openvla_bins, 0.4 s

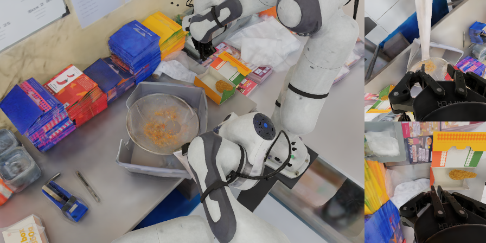R 94 -286 1301, 3 52 85, 66 63 -41, 13. L 36 100 956, -43 26 86, -90 -2 -44, 62. Camera 1098, 0 -53 -85

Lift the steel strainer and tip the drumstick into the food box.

128 128 128 128 129 128 37 128 127 128 128 128 127 178
